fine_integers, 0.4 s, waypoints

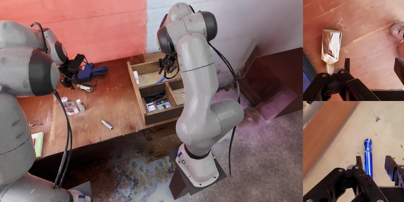R 556 -393 67, -25 55 -79, 91 41 0, 39. L 611 164 138, -3 -6 -100, -86 52 0, 67. Camera -199 0 857, 57 -23 -79, -38 -92 0
55608,-39341,6717,-13839,-21443,-4634,3907,61083,16416,13823,15163,-26816,587,6670

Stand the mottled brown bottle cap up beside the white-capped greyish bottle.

55595,-39360,6698,-13840,-21446,-4641,3931,69863,15526,7006,11522,-23785,4573,6636
